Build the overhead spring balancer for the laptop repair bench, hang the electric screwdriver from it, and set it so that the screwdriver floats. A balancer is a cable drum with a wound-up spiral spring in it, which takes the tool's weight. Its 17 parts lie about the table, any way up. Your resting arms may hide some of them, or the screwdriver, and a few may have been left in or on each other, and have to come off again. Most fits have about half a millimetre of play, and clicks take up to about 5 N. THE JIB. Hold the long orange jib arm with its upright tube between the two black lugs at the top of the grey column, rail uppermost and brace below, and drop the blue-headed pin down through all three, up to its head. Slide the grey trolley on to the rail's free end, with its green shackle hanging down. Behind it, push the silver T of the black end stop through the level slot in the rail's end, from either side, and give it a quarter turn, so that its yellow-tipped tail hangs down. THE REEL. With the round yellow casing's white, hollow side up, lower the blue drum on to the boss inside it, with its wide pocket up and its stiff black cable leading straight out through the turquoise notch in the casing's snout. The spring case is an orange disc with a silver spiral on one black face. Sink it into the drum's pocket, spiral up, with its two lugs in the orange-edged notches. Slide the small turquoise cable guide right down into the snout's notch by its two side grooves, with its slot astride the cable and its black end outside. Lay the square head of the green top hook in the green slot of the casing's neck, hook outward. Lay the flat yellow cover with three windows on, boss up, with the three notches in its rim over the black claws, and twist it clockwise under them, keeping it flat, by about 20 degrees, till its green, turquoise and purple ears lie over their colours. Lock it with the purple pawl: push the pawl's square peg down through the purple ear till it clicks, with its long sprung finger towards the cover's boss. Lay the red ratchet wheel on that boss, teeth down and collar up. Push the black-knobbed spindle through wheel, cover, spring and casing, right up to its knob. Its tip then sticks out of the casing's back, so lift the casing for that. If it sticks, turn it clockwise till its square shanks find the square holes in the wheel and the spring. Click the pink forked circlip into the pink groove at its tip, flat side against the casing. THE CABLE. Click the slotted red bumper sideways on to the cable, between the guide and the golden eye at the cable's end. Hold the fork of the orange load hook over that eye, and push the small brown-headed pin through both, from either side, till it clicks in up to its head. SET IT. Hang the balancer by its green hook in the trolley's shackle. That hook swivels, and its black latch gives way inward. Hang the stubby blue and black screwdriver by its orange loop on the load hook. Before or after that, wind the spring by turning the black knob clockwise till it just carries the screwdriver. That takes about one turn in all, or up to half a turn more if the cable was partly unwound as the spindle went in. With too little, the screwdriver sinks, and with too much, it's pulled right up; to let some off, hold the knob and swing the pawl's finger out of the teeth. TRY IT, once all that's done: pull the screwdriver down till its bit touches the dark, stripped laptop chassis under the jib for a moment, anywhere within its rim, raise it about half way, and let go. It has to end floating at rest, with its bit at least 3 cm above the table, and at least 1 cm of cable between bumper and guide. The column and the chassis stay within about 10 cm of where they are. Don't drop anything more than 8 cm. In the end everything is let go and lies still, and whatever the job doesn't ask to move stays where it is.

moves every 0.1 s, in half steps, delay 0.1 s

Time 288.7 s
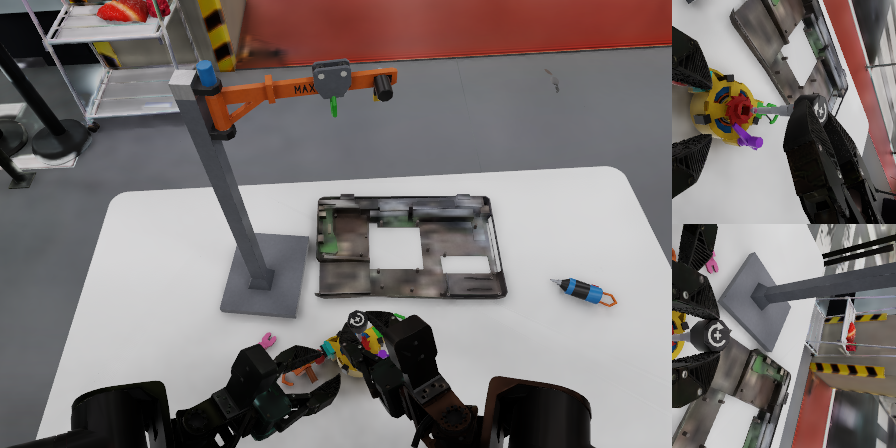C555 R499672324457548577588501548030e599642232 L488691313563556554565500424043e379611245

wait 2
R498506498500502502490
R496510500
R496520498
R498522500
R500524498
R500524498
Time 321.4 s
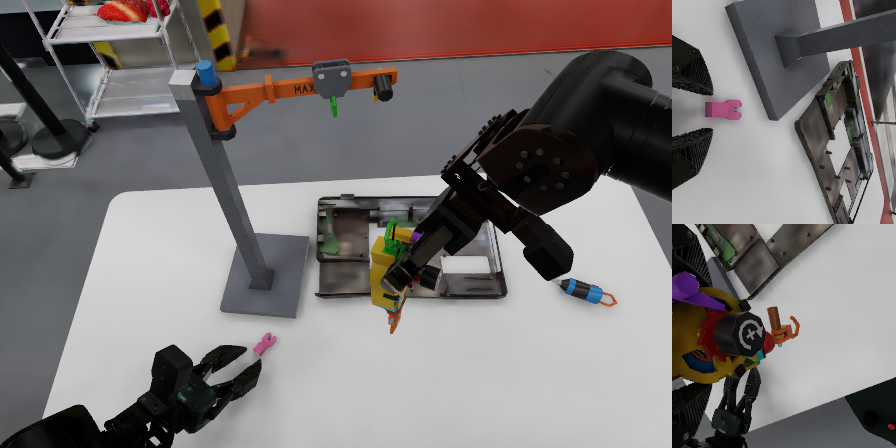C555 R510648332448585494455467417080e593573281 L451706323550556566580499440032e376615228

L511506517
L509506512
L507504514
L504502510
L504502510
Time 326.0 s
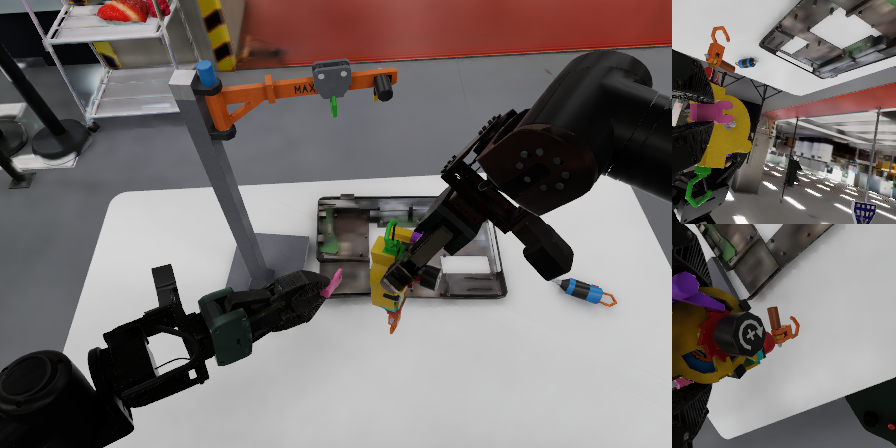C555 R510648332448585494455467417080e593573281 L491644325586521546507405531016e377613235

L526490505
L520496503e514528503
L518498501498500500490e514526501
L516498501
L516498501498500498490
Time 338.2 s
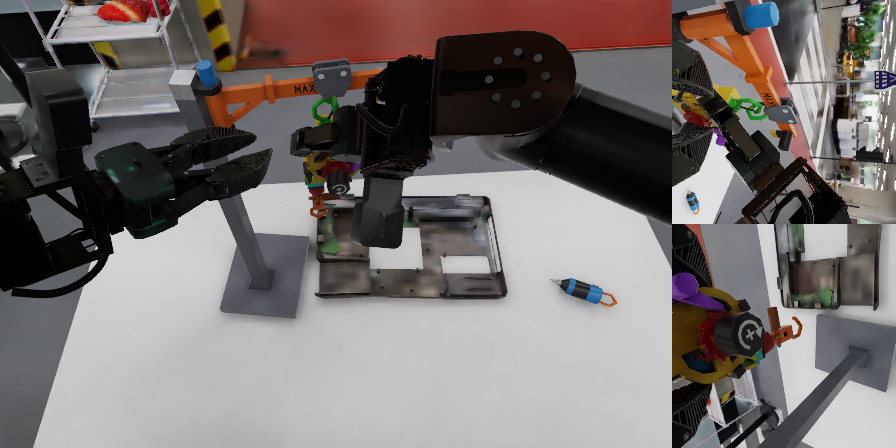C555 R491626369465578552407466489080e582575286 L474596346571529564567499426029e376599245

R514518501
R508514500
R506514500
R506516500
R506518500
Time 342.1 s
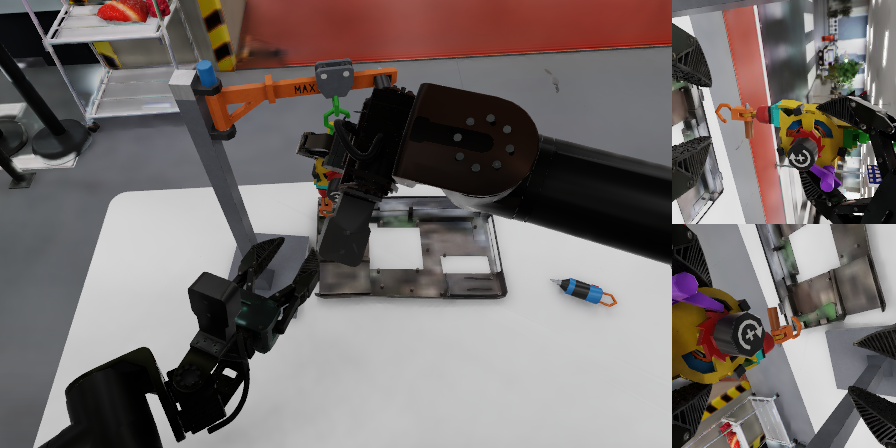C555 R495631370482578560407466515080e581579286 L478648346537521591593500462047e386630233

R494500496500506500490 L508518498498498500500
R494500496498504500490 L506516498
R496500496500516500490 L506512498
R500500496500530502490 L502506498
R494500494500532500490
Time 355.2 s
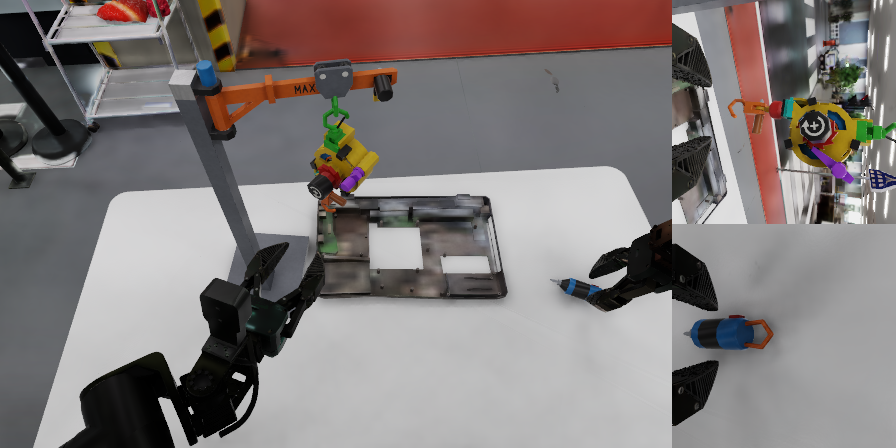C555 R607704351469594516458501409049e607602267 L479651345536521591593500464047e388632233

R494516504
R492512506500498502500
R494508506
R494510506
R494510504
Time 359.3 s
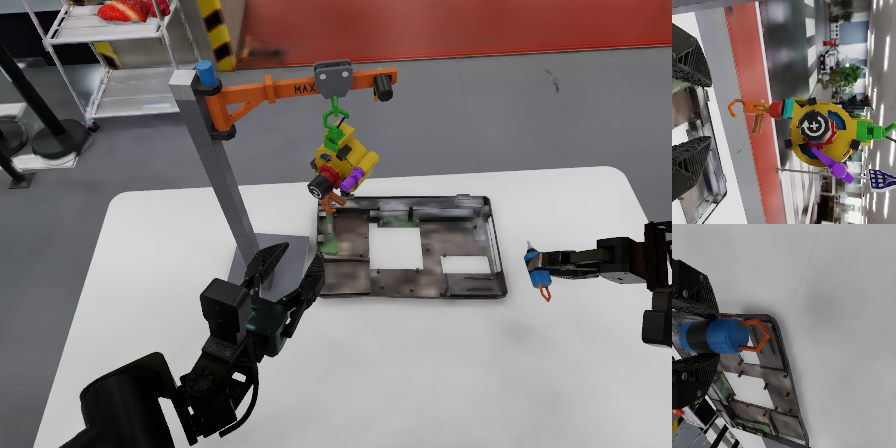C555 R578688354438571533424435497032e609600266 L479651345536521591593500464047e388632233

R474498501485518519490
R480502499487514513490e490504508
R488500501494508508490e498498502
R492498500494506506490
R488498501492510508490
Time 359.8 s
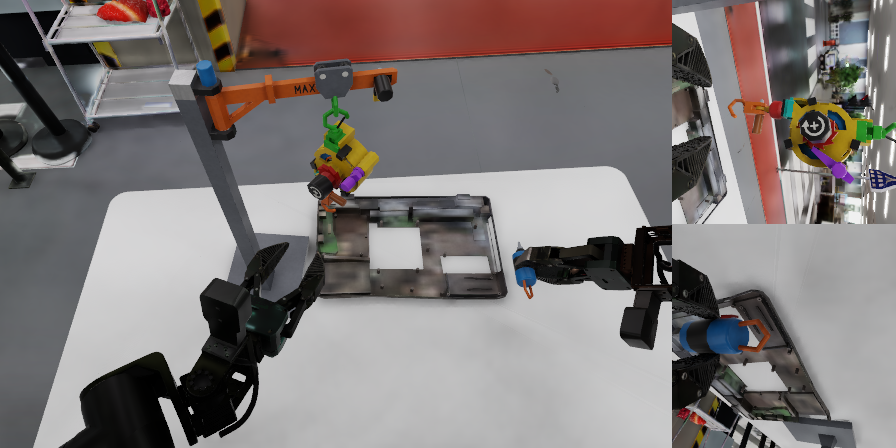C555 R573687355434566535434427514032e606602268 L479651345536521591593500464047e388632233

R482496501492510510490
R484500497492510510490
R488500499492510510490
R492500498496504506490
hold
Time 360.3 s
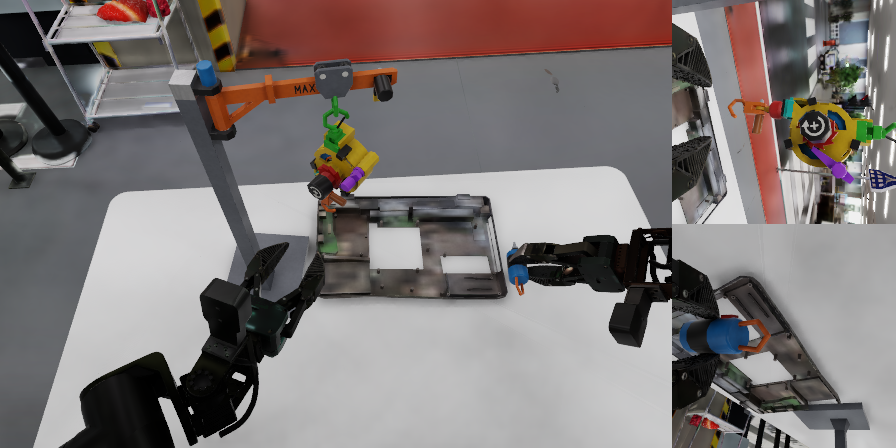C555 R570686355432564536441423524032e605604268 L479651345536521591593500464047e388632233

hold
hold
R484498499490510510490
R470496501481520519490
R464496502479522523490
R466498498477522523490
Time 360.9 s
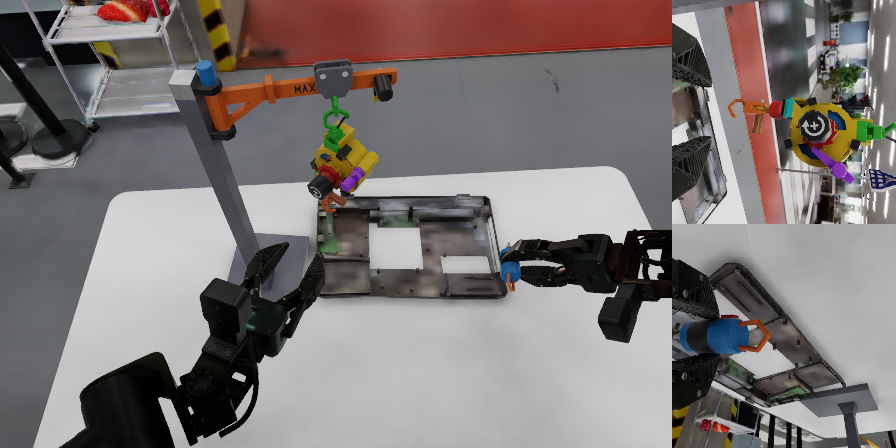C555 R566685356430561537450421536032e605606268 L479651345536521591593500464047e388632233

R464496498475522523490
R462496498477522523490
R462498498477520523490
R460498494475518523490
R458496496473520521490
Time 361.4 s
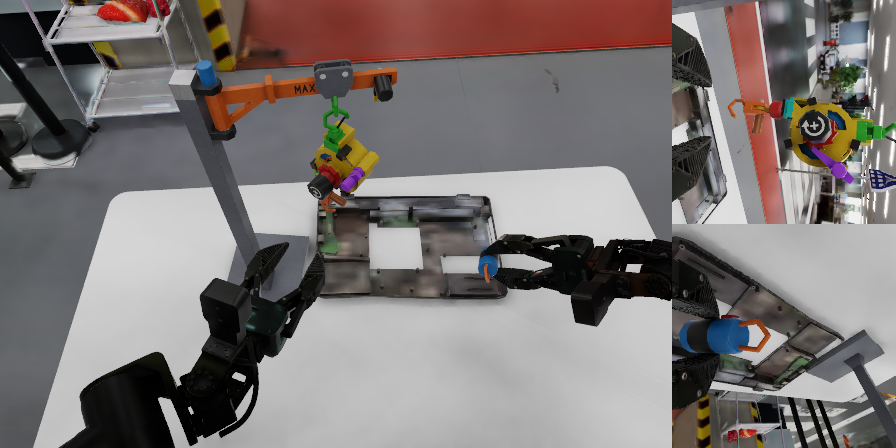C555 R556684357426554539476424560032e606612264 L479651345536521591593500464047e388632233

R456494496473518521490
R454494494475518523490
R452494498475518523490
R450492494473516521490
R450490498473518521490
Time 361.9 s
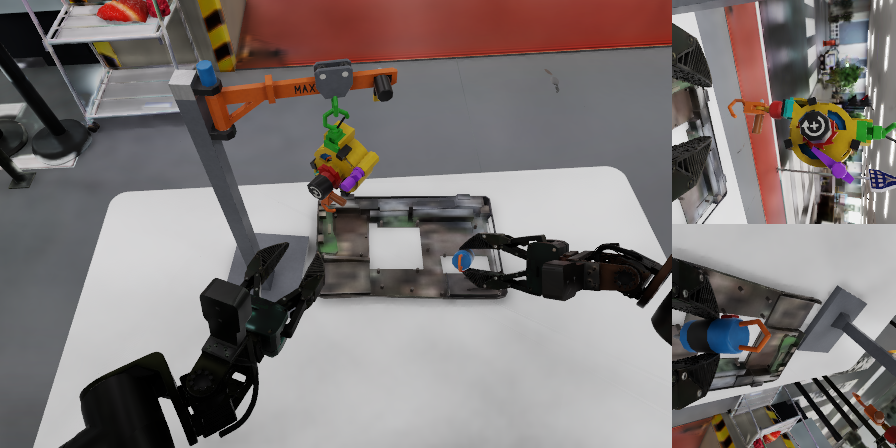C555 R545682357423549541503439579032e609615259 L479651345536521591593500464047e388632233

R444488497475518521490
R442490497475518521490
R438486499475516523490
R436486499475516523490
R428484501475518523490
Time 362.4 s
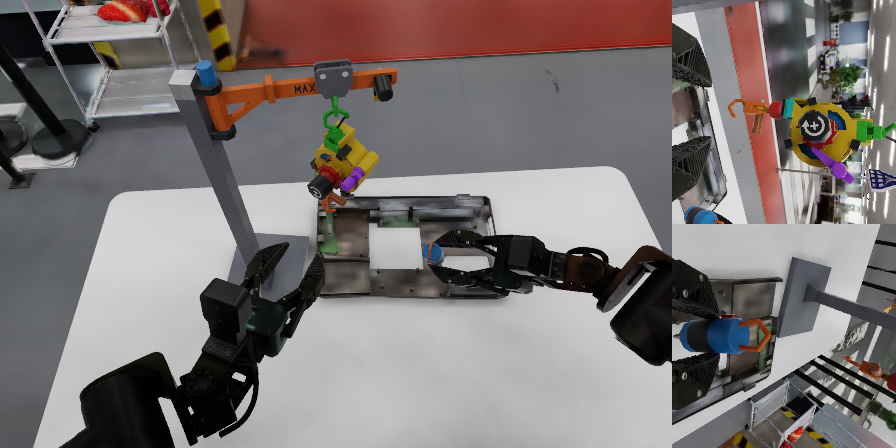C555 R531680358422544543527462588032e609615257 L479651345536521591593500464047e388632233

R422484498475516523490
R450488498485508513490
R450488498487508513490
R440486505483514519490
R440486497487508517490
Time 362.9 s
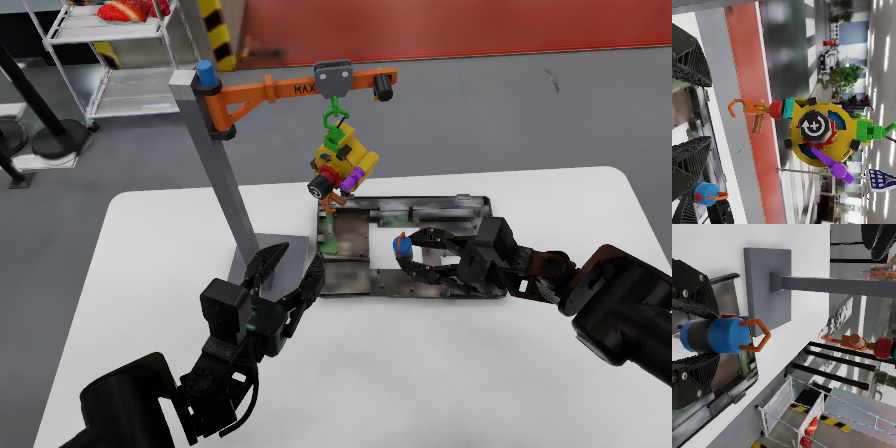C555 R517677359421540547544484588032e607617259 L479651345536521591593500464047e388632233

R442488499487508515490
R442488505485510515490
R438484501489506516490
R454488508494504510490
R465492512496502506490
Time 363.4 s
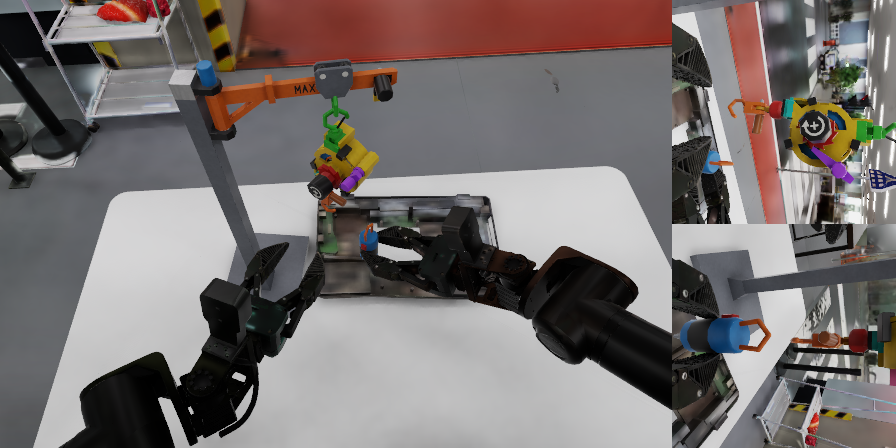C555 R503675360420535549552500585032e601621262 L479651345536521591593500464047e388632233

R469490515
R475490515500502504490
R486492509
R490494508
R489494512
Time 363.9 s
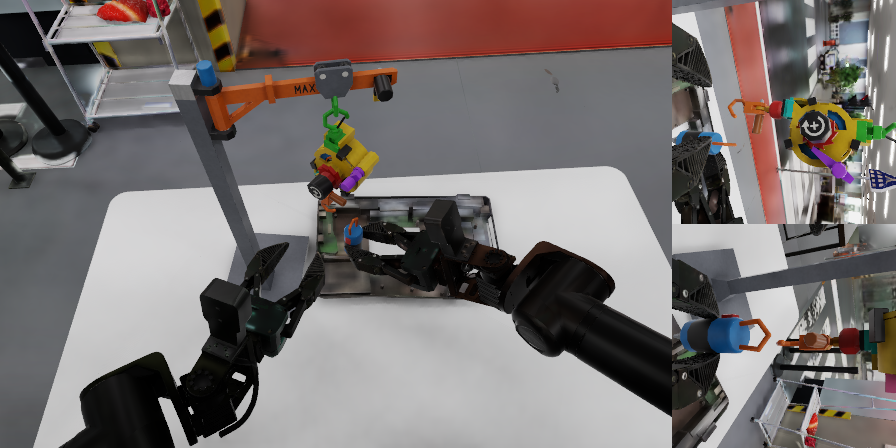C555 R497674362420534549553502585032e597622265 L479651345536521591593500464047e388632233

R485492511
R485492511
R487492511
R490492510
R496494506
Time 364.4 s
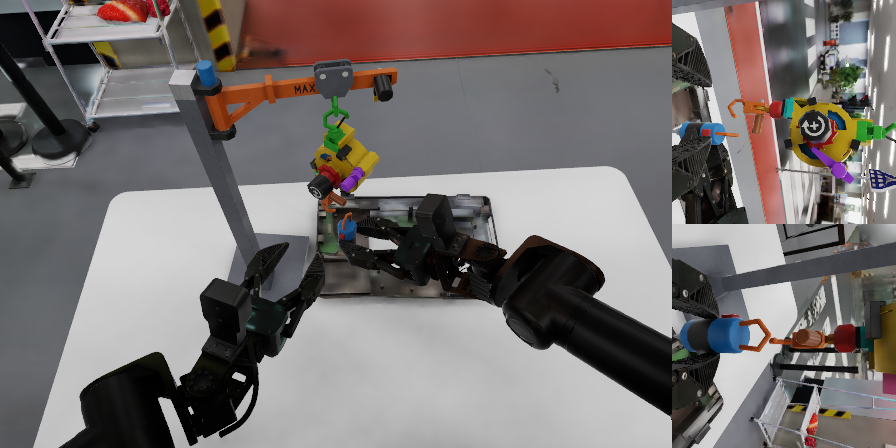C555 R494673365420534549553502585032e595622266 L479651345536521591593500464047e388632233

R498496502
hold
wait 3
R496496502
R494496506500502500490
R492496508500504500490
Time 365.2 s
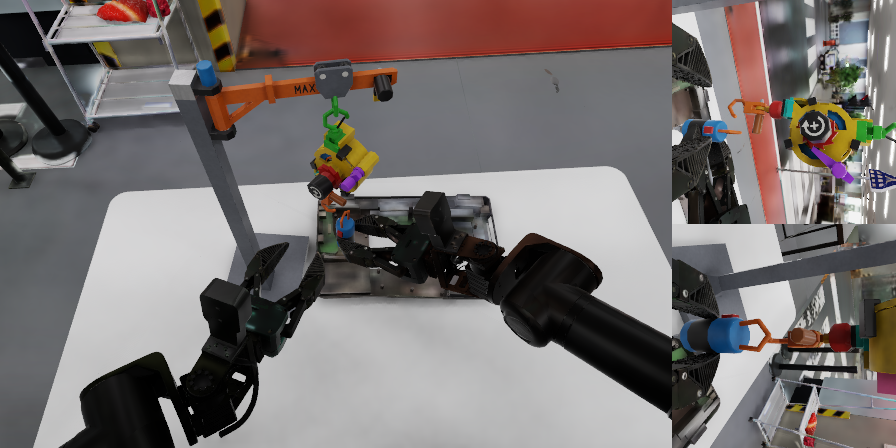C555 R493672365420534550553502585032e594622267 L479651345536521591593500464047e388632233

R492496510500504502490
R488498507
R490500510
R492502510
R490502510
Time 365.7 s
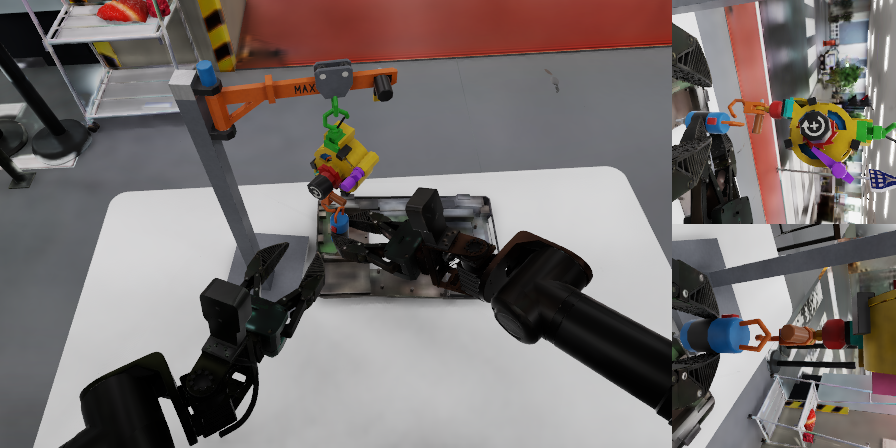C555 R491672368421533551555503583032e592623268 L479651345536521591593500464047e388632233

R490504508
R490506508
R492508508
R492508508
R492510506
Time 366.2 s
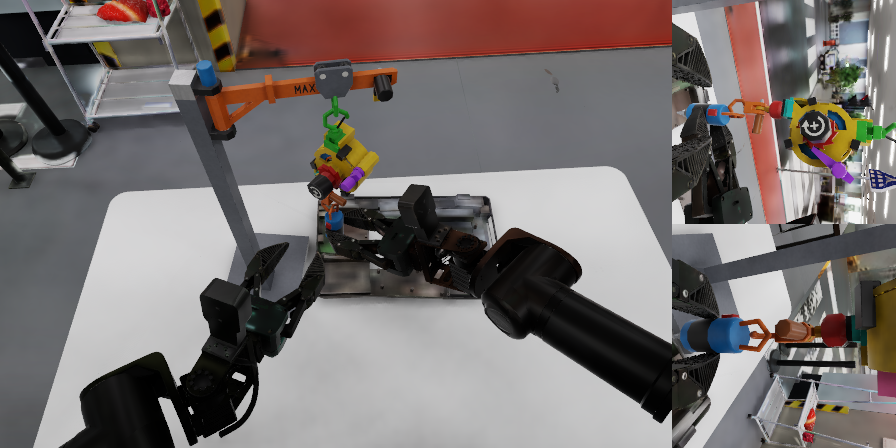C555 R489672370421533551555503583032e588624270 L479651345536521591593500464047e388632233

R492512506
R492514504
R494514504
R496516502
R498518500
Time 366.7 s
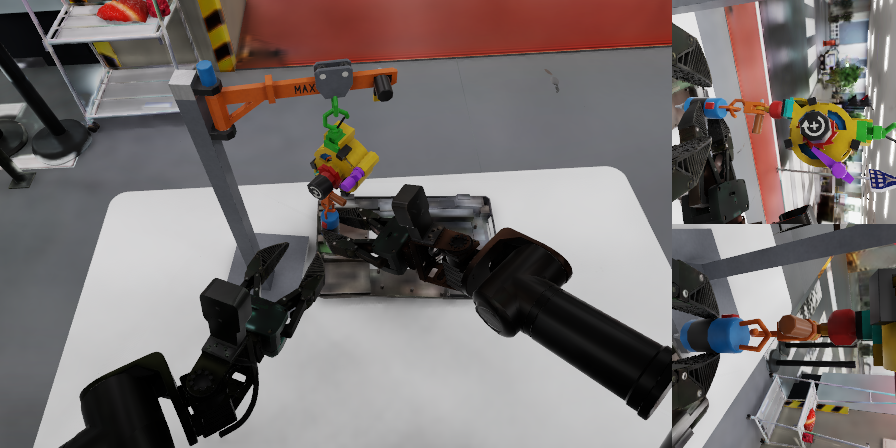C555 R487674371421532551555503583032e585625271 L479651345536521591593500464047e388632233

R498518496
R500518496
R500512498
R500508498
R500506498
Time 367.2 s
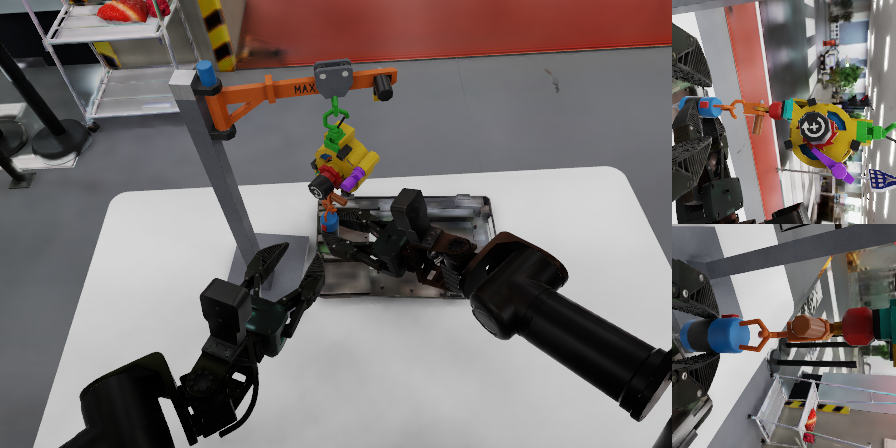C555 R486677371421532551555503583032e584626271 L479651345536521591593500464047e388632233

R502506498
R502506498
R502506498
R502506498
R500504498
R500504498
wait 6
R502504496
R506506492
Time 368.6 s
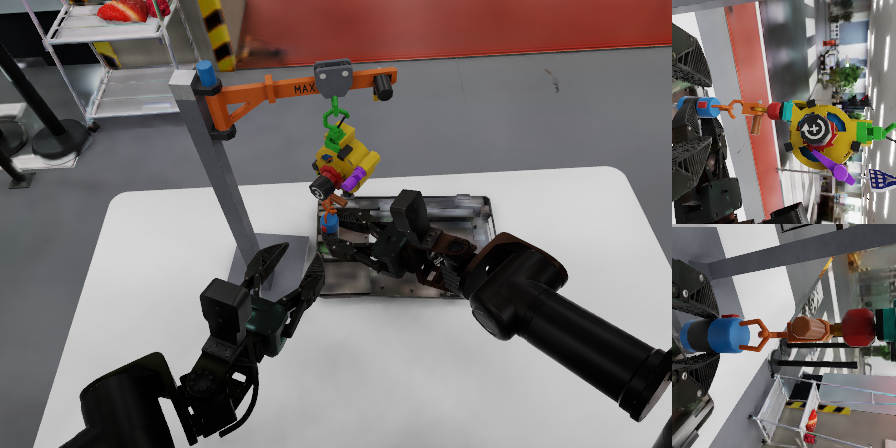C555 R486677371421533551555503583032e584626271 L479651345536521591593500464047e388632233

R508508490
R510508490
R508506492
R508506492
R506504492
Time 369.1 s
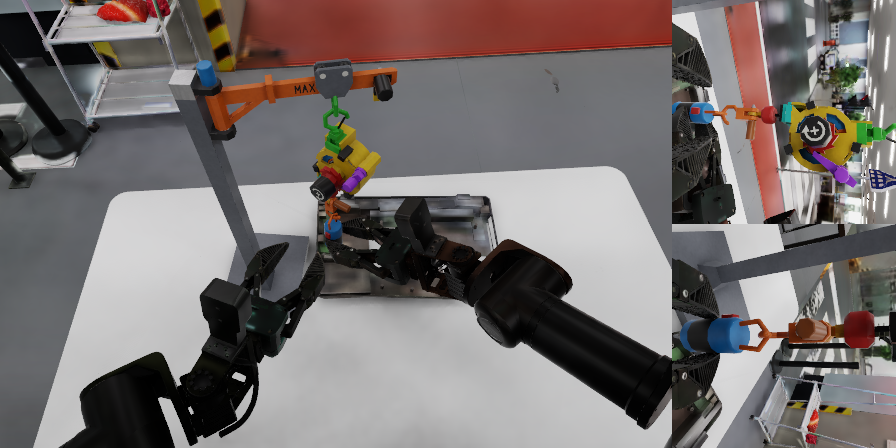C555 R488679369421533551555503584032e585626269 L479651345536521591593500464047e388632233

R504504494500502500521
R502502498500502500521
R502500498500500500519
R502498500500500500509
hold
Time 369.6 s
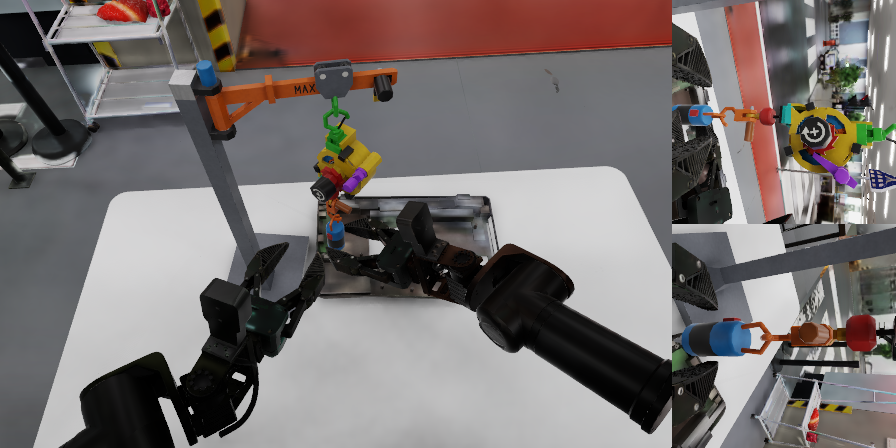C555 R489680368421533552556503583051e586627268 L479651345536521591593500464047e388632233

hold
hold
hold
hold
hold
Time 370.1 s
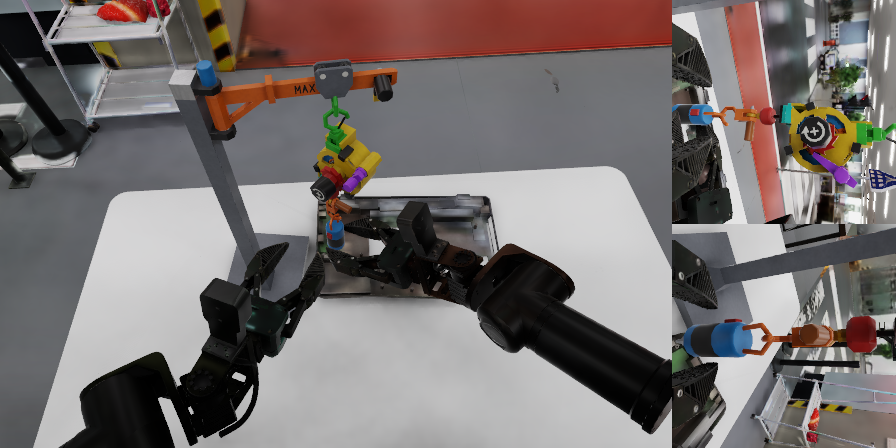C555 R489680368421533552556503583052e587627268 L479651345536521591593500464047e388632233

hold
hold
hold
hold
hold
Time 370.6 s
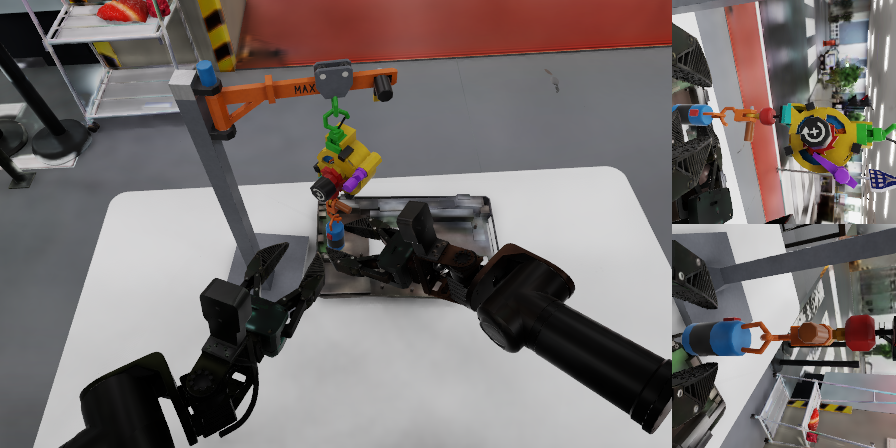C555 R489680368421533552556503583052e587627268 L479651345536521591593500464047e388632233

hold
hold
hold
hold
hold
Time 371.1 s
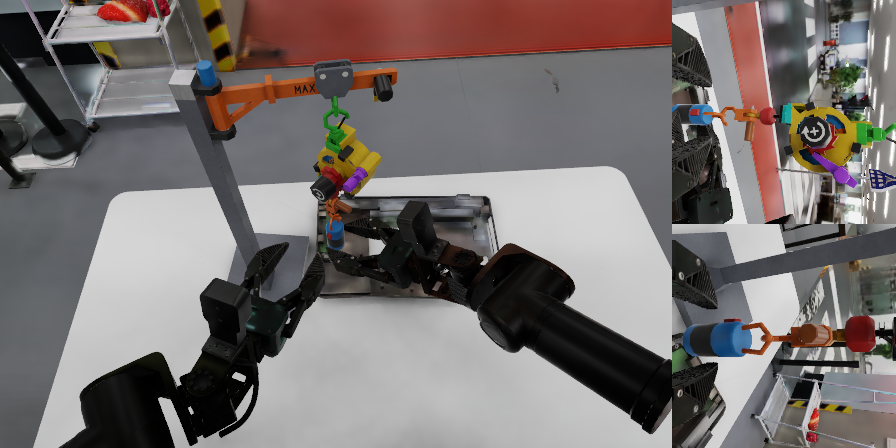C555 R489680368421533552556503583052e587627268 L479651345536521591593500464047e388632233

hold
hold
hold
hold
hold
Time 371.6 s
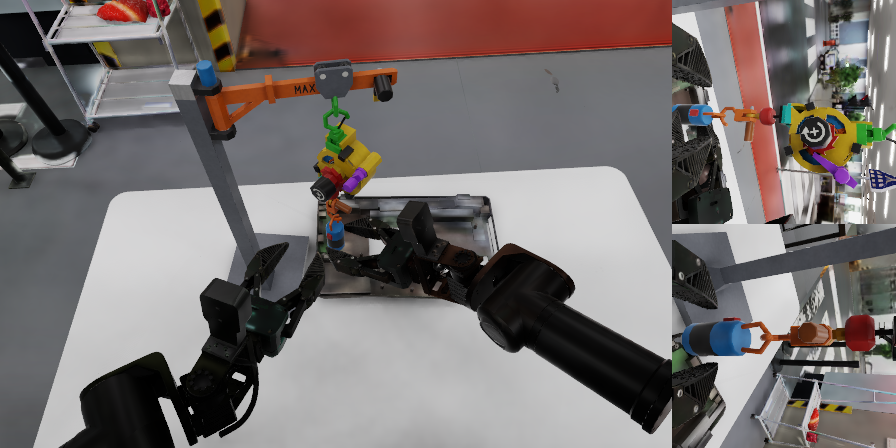C555 R489680368421533552556503583052e587627268 L479651345536521591593500464047e388632233

hold
hold
hold
hold
hold
hold
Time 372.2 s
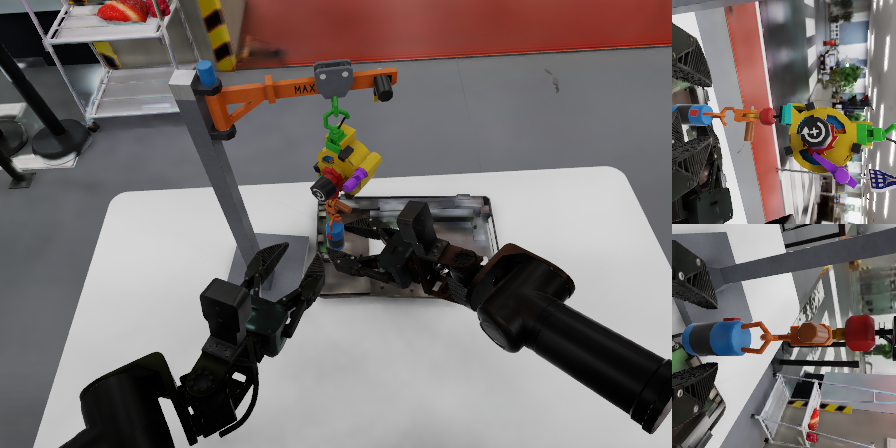C555 R489680368421533552556503583052e587627268 L479651345536521591593500464047e388632233

hold
hold
hold
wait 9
R500500500500500500460
R500500500500500500460
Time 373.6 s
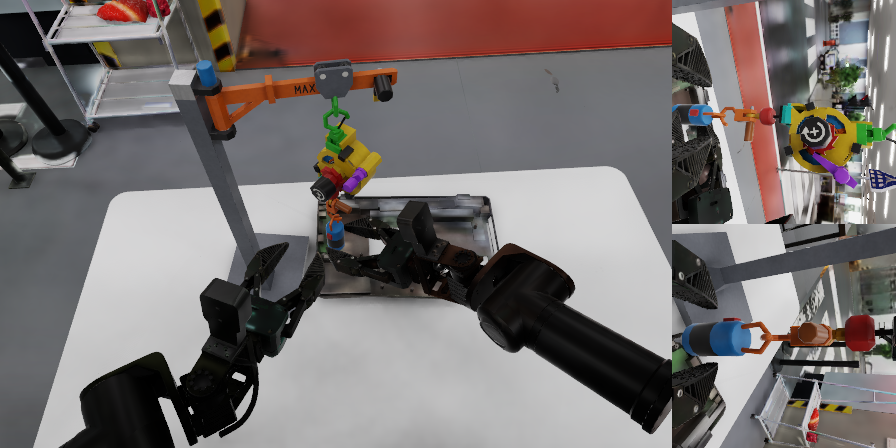C555 R489680368421533552556503583048e587627268 L479651345536521591593500464047e388632233

R500500500500500500460
R500500500500500500470
R500500500500500500469
R500500500500500500469
R500514500
R500528498
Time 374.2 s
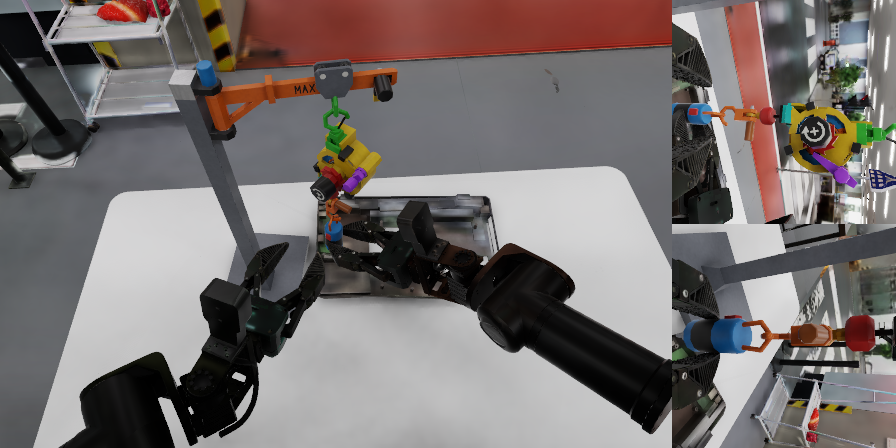C555 R489680368421533552556503583032e586627268 L479651345536521591593500464047e388632233

R500548494
R498556490
R498542492
R498534492
R498530496
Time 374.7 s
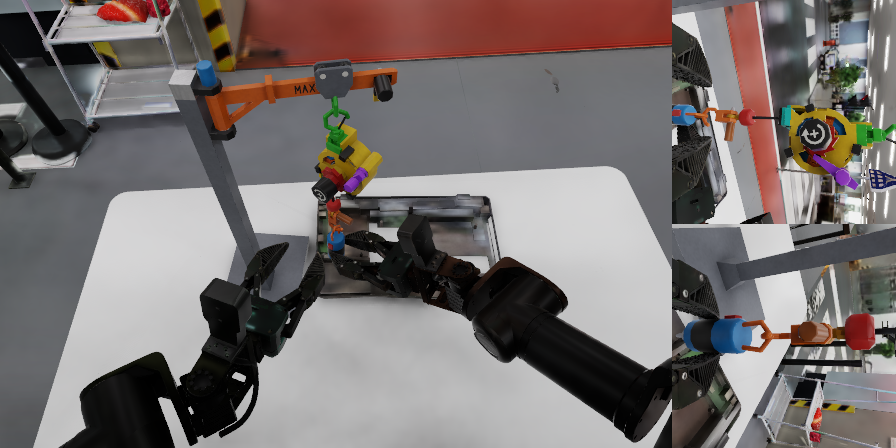C555 R489688368421532552556503583032e582630268 L479651345536521591593500464047e388632233

R498530494
R498526494
R498522494
R498518494
R496518494
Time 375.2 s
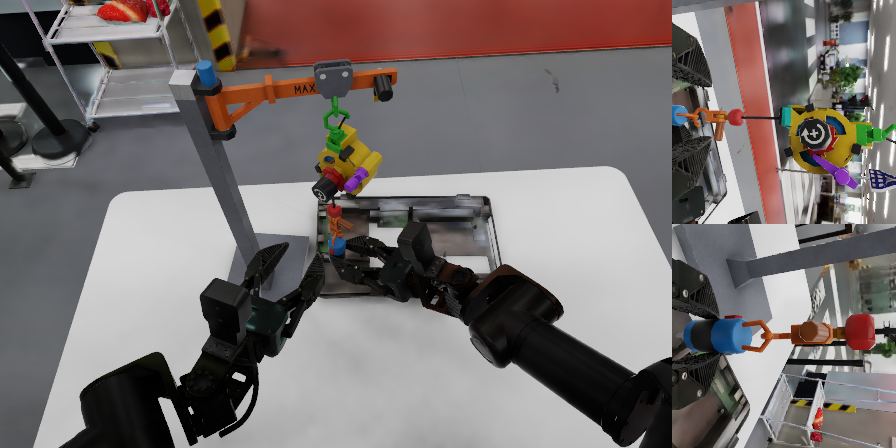C555 R490693368421532552556503583032e579632267 L479651345536521591593500464047e388632233

R496520496
R498518496
R498516494
R498516496
R496514494
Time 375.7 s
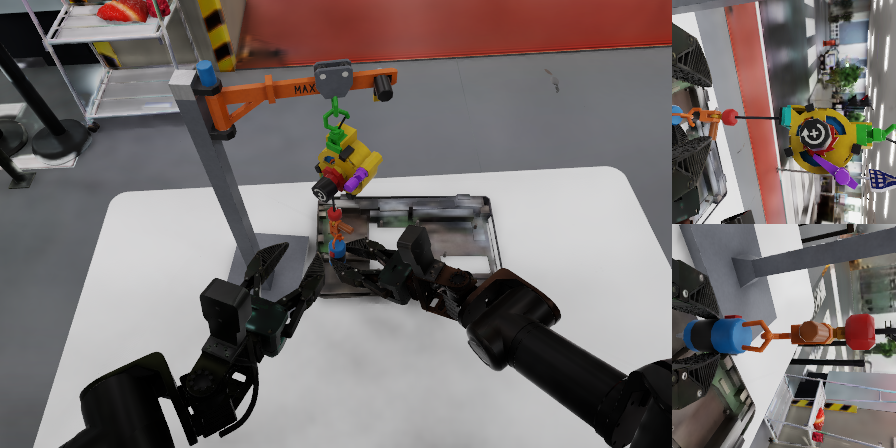C555 R490695368421532552556503583032e577633267 L479651345536521591593500464047e388632233

R498510494
R498510494
R498510494
R498510494
R498510494
R500510494
R500510496
R500508496
R500508496
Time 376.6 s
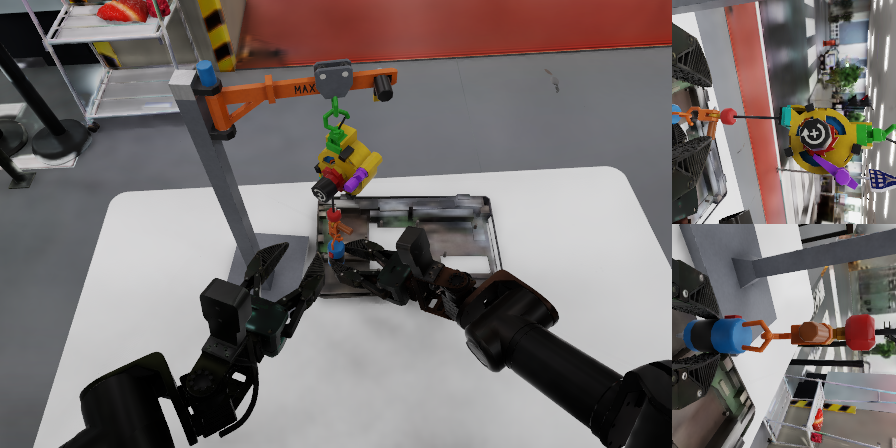C555 R489695368421532552556503583032e576633267 L479651345536521591593500464047e388632233

R502508496
R502508496
R502508496
R502508496
R502508496
R502508496
R502500496
R502490498
R502478500
R502466506
R501454512
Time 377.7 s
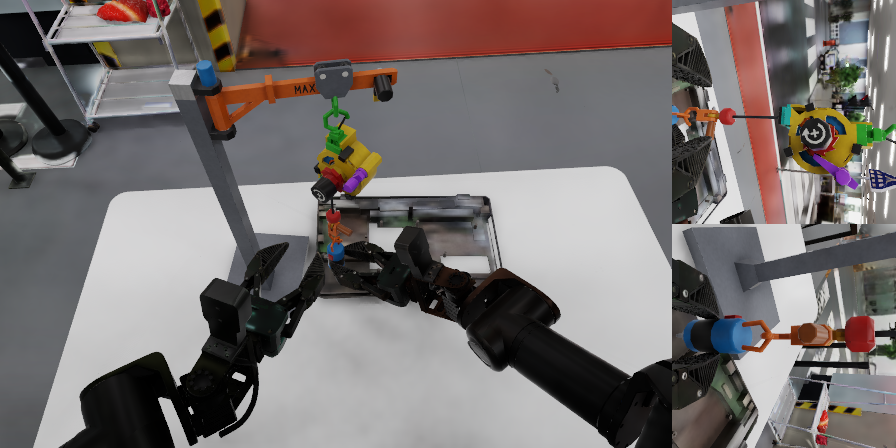C555 R489695366421534551555503583032e579632267 L479651345536521591593500464047e388632233

R499446516
R499450516
R499454514
R499466512
R501474512
